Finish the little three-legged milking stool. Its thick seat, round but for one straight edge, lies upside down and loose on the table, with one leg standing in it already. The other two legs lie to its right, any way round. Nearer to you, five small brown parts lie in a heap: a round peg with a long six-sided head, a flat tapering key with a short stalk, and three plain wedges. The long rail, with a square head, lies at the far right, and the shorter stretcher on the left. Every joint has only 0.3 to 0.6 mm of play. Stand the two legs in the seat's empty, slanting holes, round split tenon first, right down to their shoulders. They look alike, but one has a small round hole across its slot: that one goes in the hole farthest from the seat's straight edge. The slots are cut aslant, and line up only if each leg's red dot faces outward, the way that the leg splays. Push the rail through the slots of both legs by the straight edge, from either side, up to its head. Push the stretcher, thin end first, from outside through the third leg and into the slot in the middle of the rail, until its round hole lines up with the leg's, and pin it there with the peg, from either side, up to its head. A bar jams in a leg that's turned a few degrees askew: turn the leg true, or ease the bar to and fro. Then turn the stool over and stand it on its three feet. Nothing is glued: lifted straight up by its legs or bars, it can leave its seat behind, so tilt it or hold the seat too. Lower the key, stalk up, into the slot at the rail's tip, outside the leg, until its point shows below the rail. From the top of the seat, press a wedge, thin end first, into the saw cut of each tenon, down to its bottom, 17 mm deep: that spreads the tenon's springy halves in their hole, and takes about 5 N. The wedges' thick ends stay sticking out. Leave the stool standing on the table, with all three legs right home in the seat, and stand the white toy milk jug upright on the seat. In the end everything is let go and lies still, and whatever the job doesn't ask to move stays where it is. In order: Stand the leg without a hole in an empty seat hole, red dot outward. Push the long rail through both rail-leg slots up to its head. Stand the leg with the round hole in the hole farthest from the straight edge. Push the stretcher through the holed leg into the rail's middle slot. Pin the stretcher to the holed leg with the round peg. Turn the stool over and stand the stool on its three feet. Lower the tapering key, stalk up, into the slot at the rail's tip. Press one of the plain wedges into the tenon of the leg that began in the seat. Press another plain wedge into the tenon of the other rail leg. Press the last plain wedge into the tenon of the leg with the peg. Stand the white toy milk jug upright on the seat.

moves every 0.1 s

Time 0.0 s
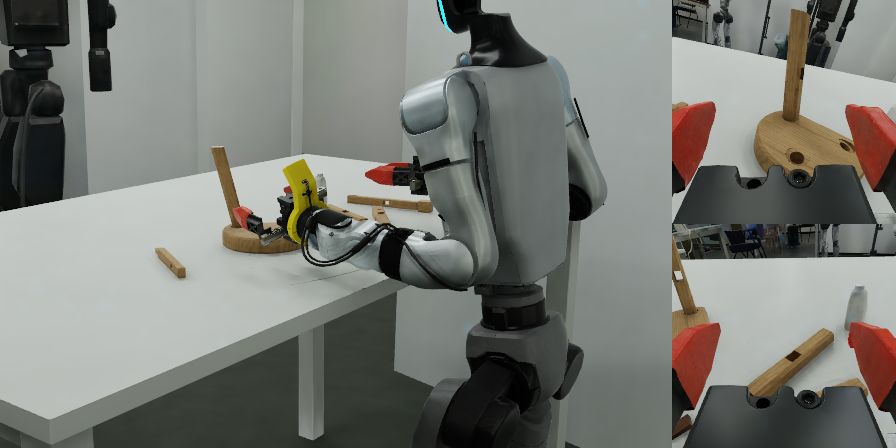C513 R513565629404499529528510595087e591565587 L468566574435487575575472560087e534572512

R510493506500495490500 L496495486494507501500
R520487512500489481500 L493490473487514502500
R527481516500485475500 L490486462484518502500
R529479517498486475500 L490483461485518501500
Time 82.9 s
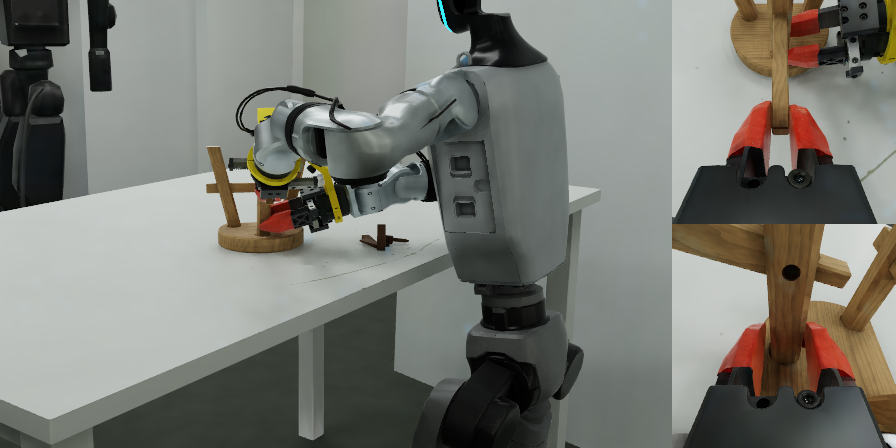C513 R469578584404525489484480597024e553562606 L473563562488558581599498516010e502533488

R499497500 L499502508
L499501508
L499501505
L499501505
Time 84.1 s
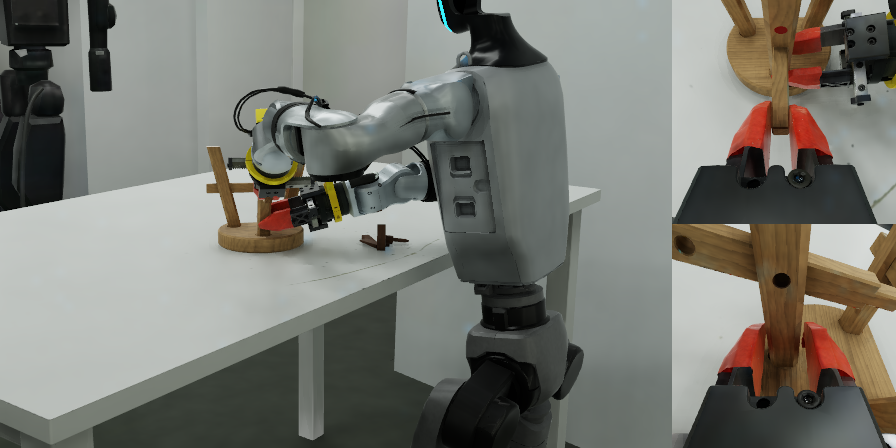C513 R468577584403524489484480597024e553562606 L472564569489557581599498516010e496533493

L498501508
L499502507
L498502507
L498502507
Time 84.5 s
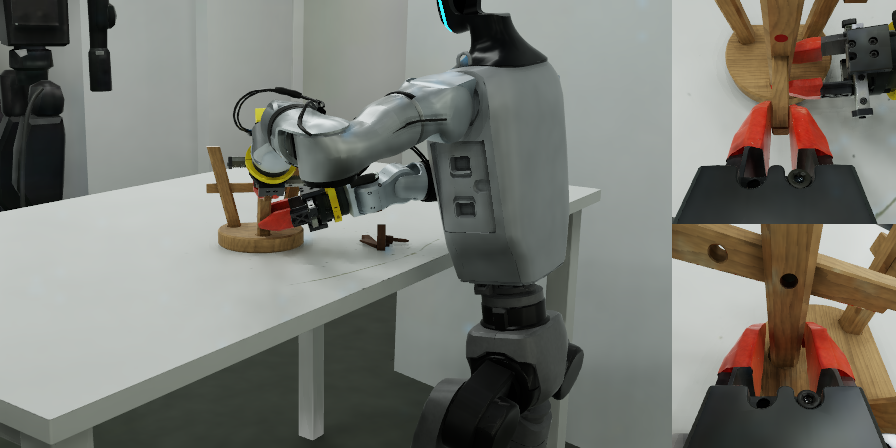C513 R468577584403524489484480597024e553562606 L471565572489557581599497516010e494535495

L498502505
L499501502
hold
hold
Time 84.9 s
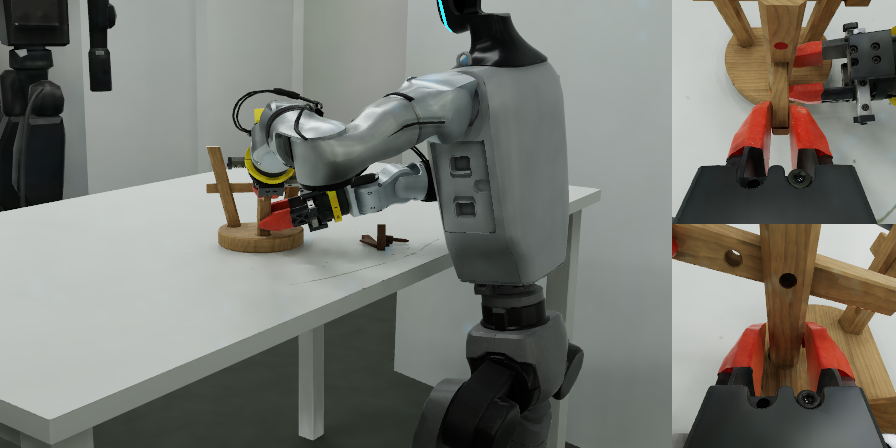C513 R468577584403524489484480597024e553562606 L471565573489557581599497516010e493536496

hold
hold
L500500500499499500490
L500500501498498500490
hold
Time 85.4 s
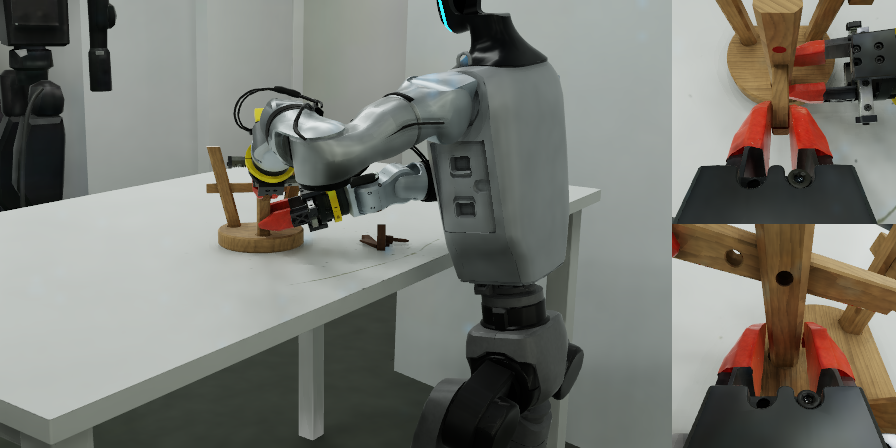C513 R468577584403524489484480597024e553562606 L471565573487558580598498517010e493536496

L501500502
L500500503
L500500504
L499501505
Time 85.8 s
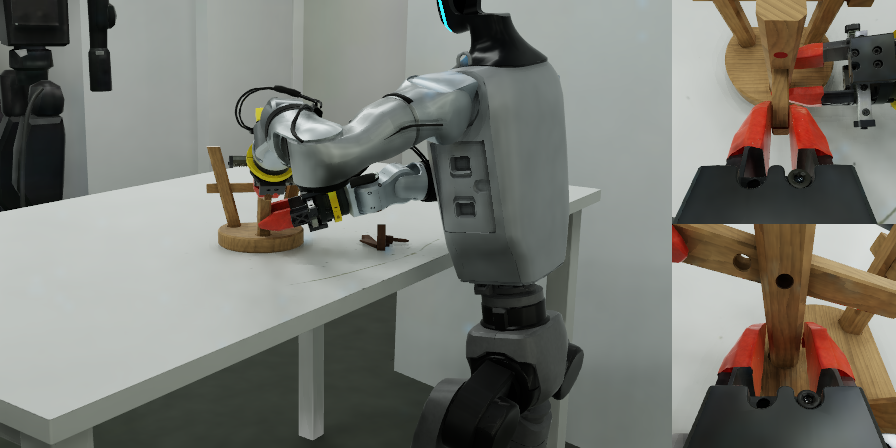C513 R468577584403524489484480597024e553562606 L471565574487559580598498517010e492536497

L498501505
L499501504
hold
hold
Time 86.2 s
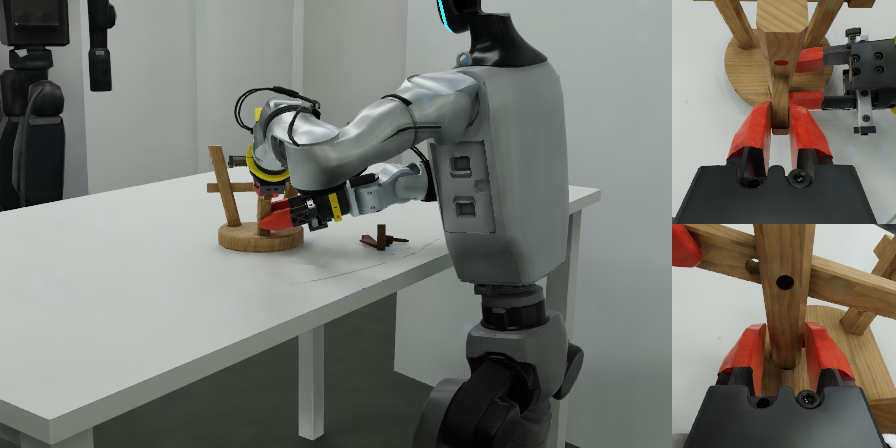C513 R468577585403524490485480597024e553562606 L471565575488558580598497517010e492537498

hold
hold
L500500499501500500490
L501501499
L501500500
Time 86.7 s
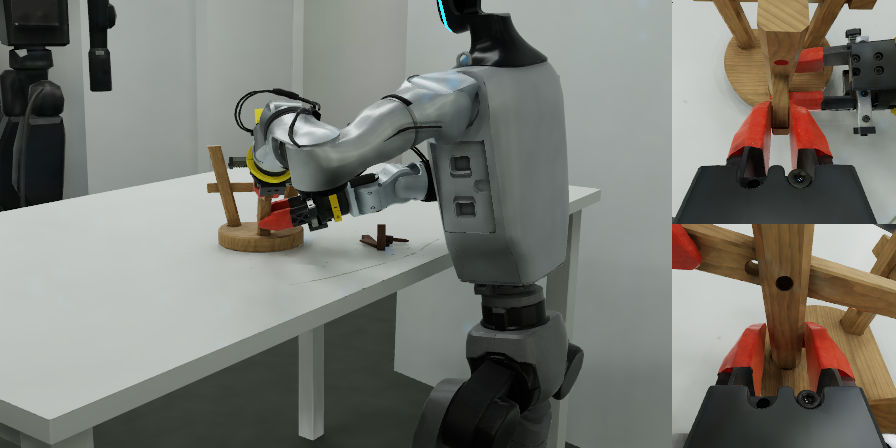C513 R468577585403524490485480597024e553562606 L471565575487558581598497518010e492538498

L500500501501500500490
L500500502
L500500502
L500500503
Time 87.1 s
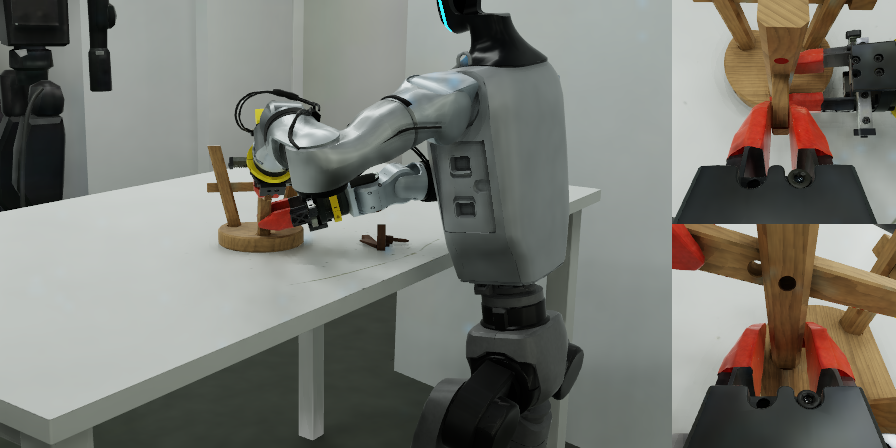C513 R468577585403524490485479597024e553562606 L471565576487557581598497518010e492538498

L500500504
L500501503
hold
hold
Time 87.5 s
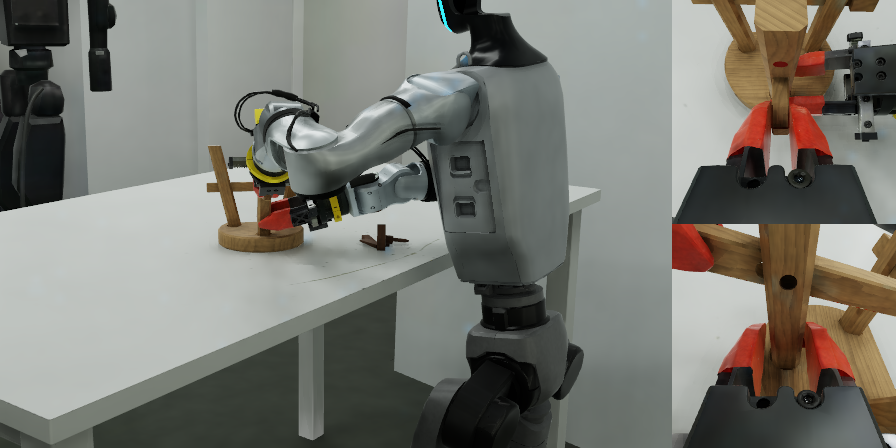C513 R468577585403524490485479597024e553562606 L471565576487557581598497518010e491539499

hold
L500500503
L500500505
L499501507
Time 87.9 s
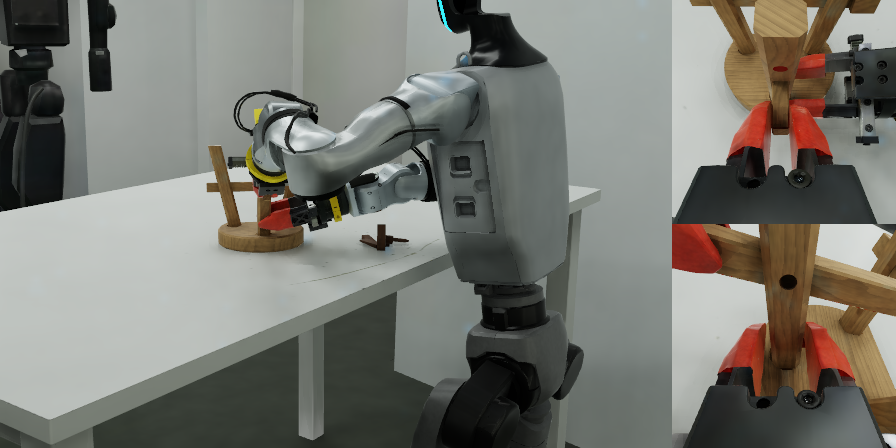C513 R468577585403524490485479597024e553562606 L470565577487557581598497518010e491539500

L499501508
L500501506
L500501503
hold
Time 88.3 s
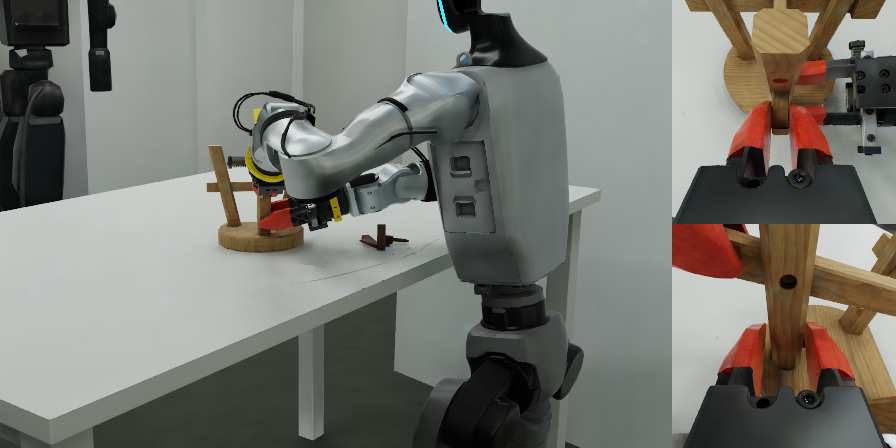C513 R468577585403524490485479597024e553562606 L470565579487557581598497518010e490540502

hold
R500500499500500500512 L500500500500500500514
R500500499499499500512 L500500500500500500514
R500500501500500500507 L500500500500500500512
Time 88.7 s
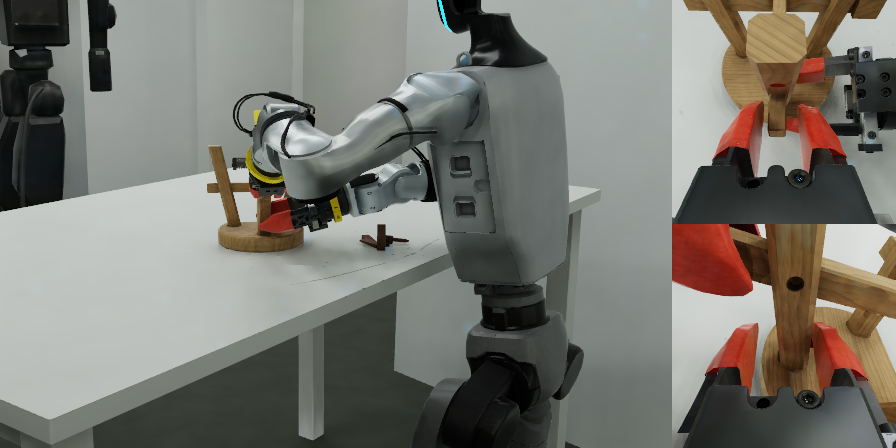C513 R468577583404524488483480597034e554562606 L470566579488558581598496518022e490540501

R500500504
R508498505 L500493494
R515496505 L501489488
R521495504 L503484484
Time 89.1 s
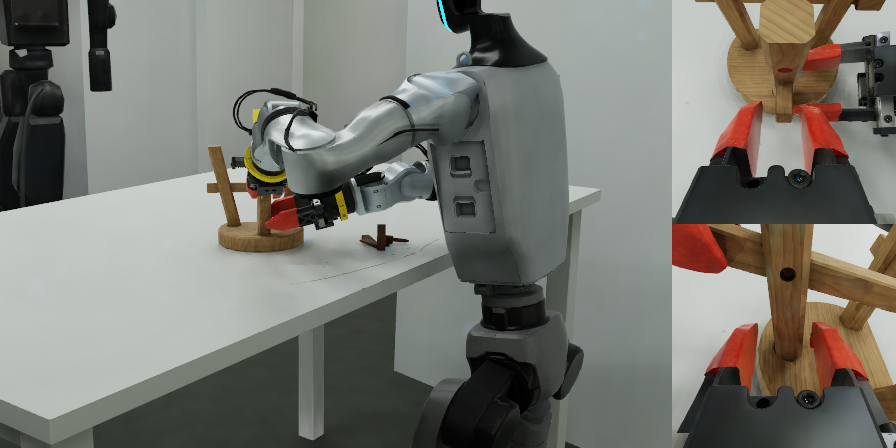C513 R472576585403524489484479596035e556562607 L470565576487559580598497519023e491538499

R521494502 L505481485
R526484505499499500500 L511480492496509506500
R530475509498498500500 L516480499490517511500
R533467512498497500500 L520484502483521514496
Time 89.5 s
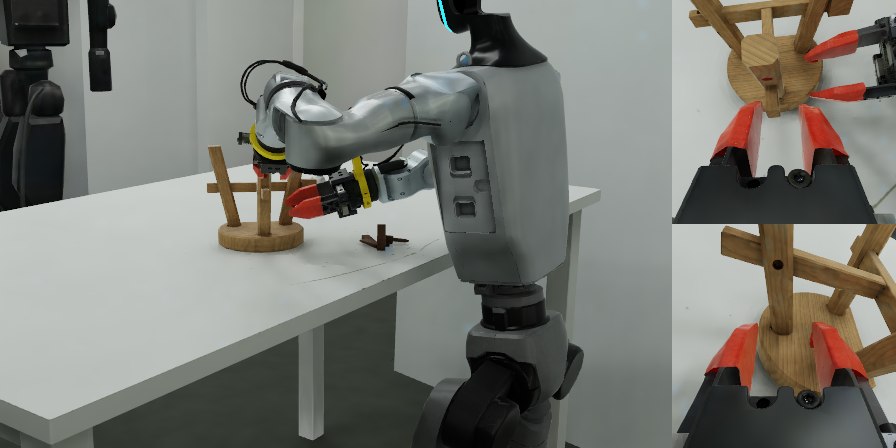C513 R481571587404524487482480596035e565560612 L474557574491562578600507506023e491531498

R533465511497497500500 L520495497479521514500
R532466512497496500500 L520499495477520514500
R532468514496495501500 L519501493476520514500
R528473522495493501500 L518499494477519514500
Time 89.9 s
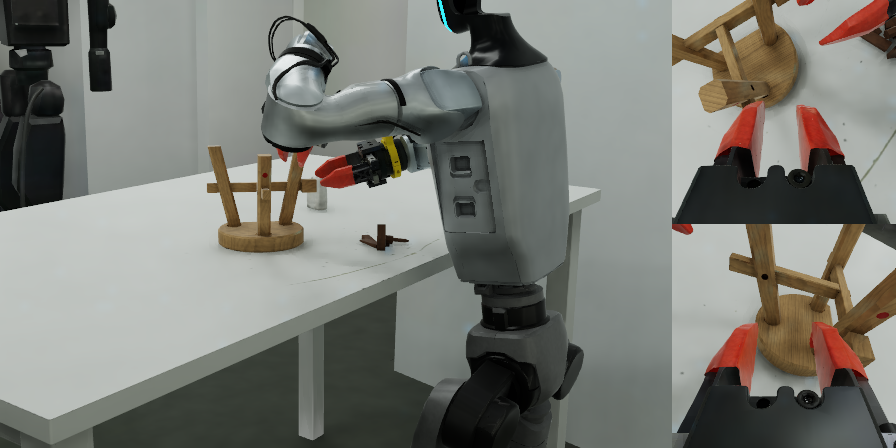C513 R493561593405525482477483596035e576553618 L482552575497577564593525475020e485525507

R524476528494490501500 L516499494477519514500
R518481536492487501500 L519506499478520512500
R515485543491486501500 L521512503478521511500
R512489547491486502500 L527524511479523508500
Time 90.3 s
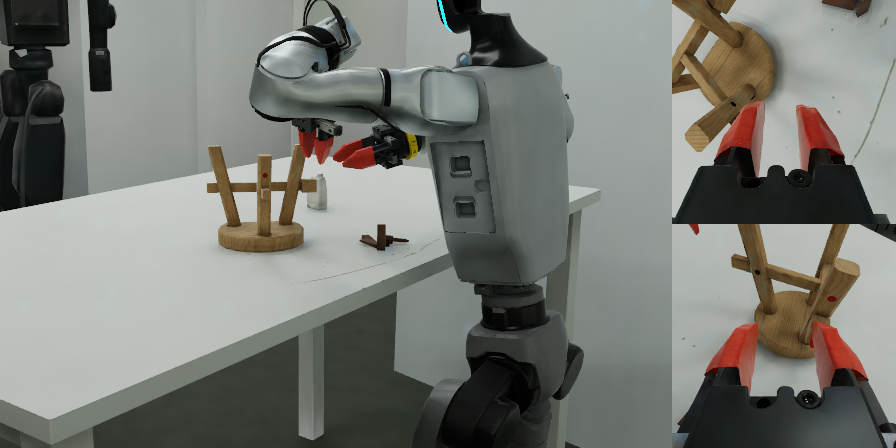C513 R499556604410523464461492592035e584544622 L490552577499589545577529444020e481518520

R511491548492487502500 L530530517480524506500
R501502541494490501500 L533535521481525505500
R493510534495492500500 L531534523483524505500e508491556
R482524523496495499500 L531533524483525505500e515492555
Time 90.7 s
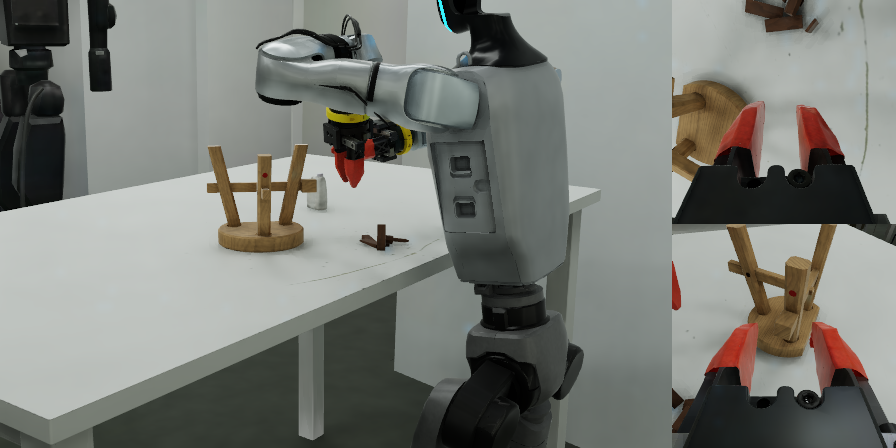C513 R498556614416516449448498585035e578545623 L504563585505597524552518416020e482516540

R477535517498497497500 L531533524483525505500
R472540513499498497500 L531534525483525505500
R472541514500498497500 L529531526484525505500
R484529512 L515519519490515504500
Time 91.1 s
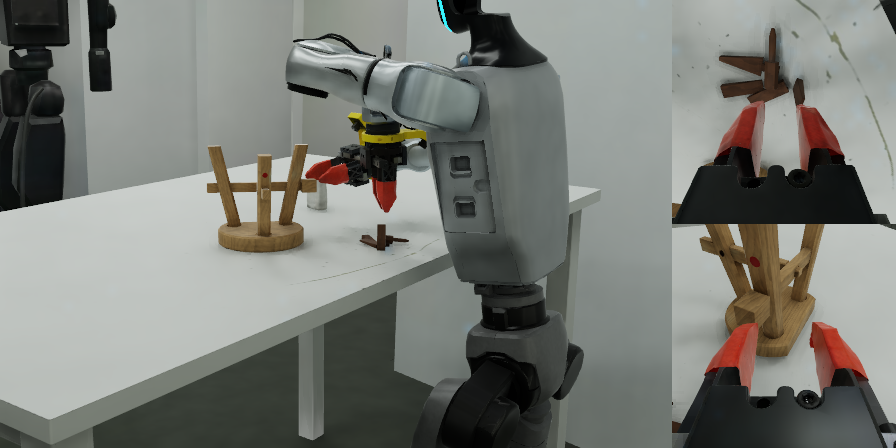C513 R488567617419515444443501582035e564551621 L517575593506600501521500402020e490516558

R496517511501501497500 L501508511496506503500
R503506508 L493500504
R501501506 L497499502
R500499504 L498498502
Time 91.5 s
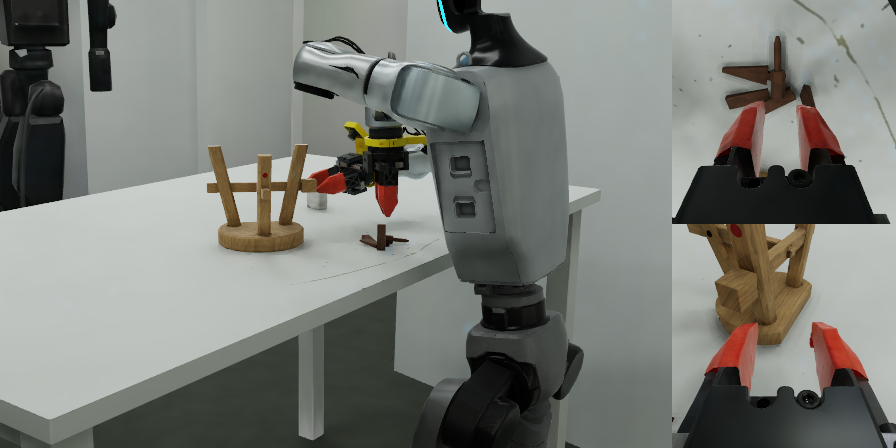C513 R488570618419518444444502583035e561551620 L517576594504600499519498402020e493517561

R500499504 L498498502
R500499503 L498499502
R500499503
R500499502
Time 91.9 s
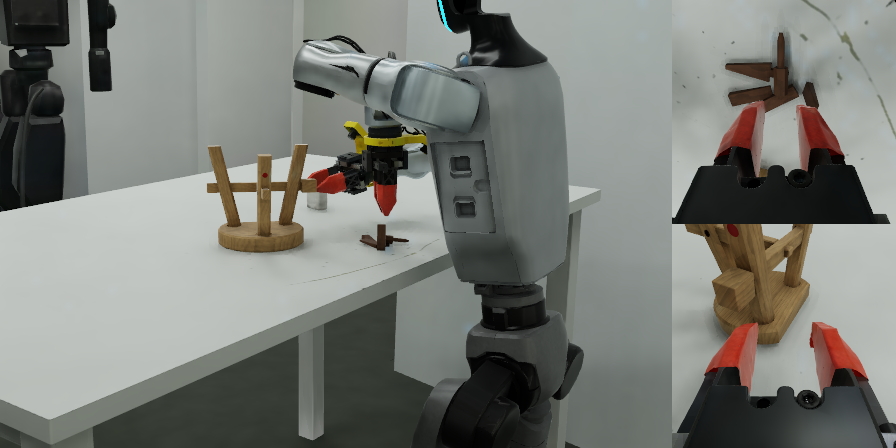C513 R488570619419518445444502583035e561551620 L517576595503600499519499402020e493517561

hold
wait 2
L500509500
L500516500
L500519500
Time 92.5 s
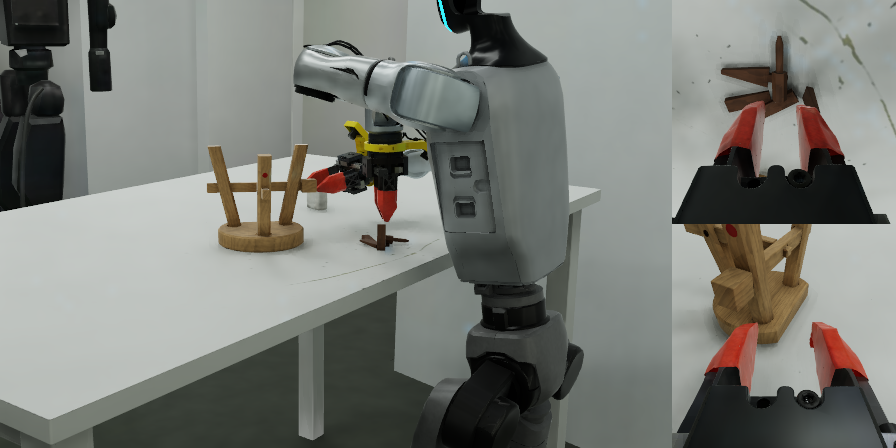C513 R488570619419518445444501583035e561551620 L517579594503600499519498402020e493518561

L499512500
L499510500501501501500
L499510500
L500511500
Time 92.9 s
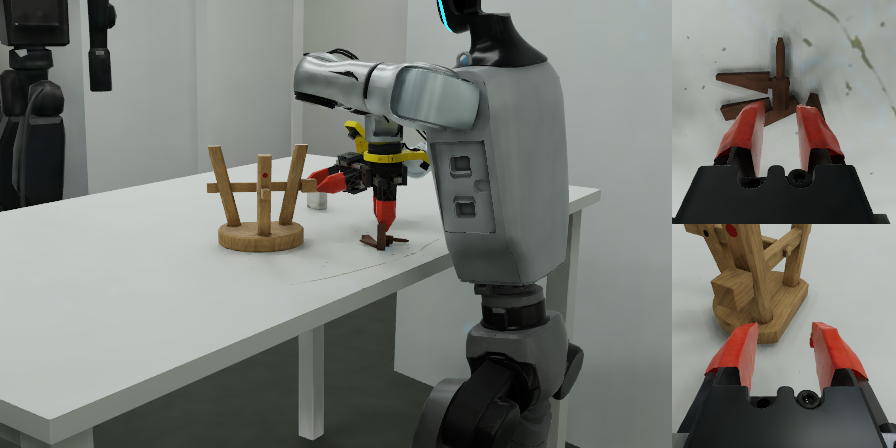C513 R488570619418518445444501583035e561551620 L516583594502600499518499402020e493521562

L500510500
L500508500
L500508500
L501508500
